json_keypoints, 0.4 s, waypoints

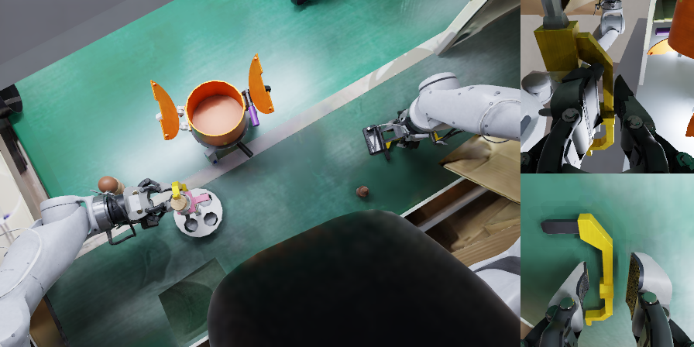R 334 -426 28, 1 4 -100, 99 -14 0, 35. L 379 132 172, -11 -99 -10, 99 -11 2, 8. Camera 192 19 1037, 18 -7 -98, -37 -93 0
{"right": {"points": [333.0, -431.3, 148.0, 306.5, -422.4, 28.0, 361.3, -430.3, 28.1]}, "left": {"points": [391.9, 250.7, 183.5, 393.0, 130.5, 171.8, 364.9, 133.6, 171.3]}}

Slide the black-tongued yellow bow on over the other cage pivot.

{"right": {"points": [333.3, -431.3, 141.7, 324.1, -425.0, 21.8, 344.0, -427.7, 21.8]}, "left": {"points": [391.9, 250.9, 183.3, 388.9, 131.1, 171.7, 369.1, 133.3, 171.4]}}
